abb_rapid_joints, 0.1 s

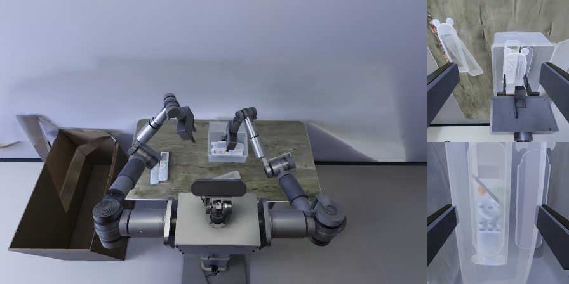R joints 159 -101 -108 -46 22 110 -63, 548 -73 106, 0 15 -99, 100 -2 0, 60. L joints -149 -94 132 -93 -57 118 -160, 498 120 295, -1 -29 -96, 100 -3 0, 61. Camera -195 18 1370, 52 0 -86, 0 -100 1
T_ROB_R: MoveAbsJ [158.6,-101.3,-107.6,-45.6,21.8,110.1,-63.3], vmax, fine, tool0;
T_ROB_R: g_MoveTo 60.0;
T_ROB_L: MoveAbsJ [-149.3,-94.5,131.9,-92.9,-57.4,118.1,-159.7], vmax, fine, tool0;
T_ROB_L: g_MoveTo 61.3;

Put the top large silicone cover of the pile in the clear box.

T_ROB_R: MoveAbsJ [157.8,-101.3,-108.1,-44.4,21.7,108.6,-64.0], vmax, fine, tool0;
T_ROB_R: g_MoveTo 20.0;
T_ROB_L: g_MoveTo 61.4;
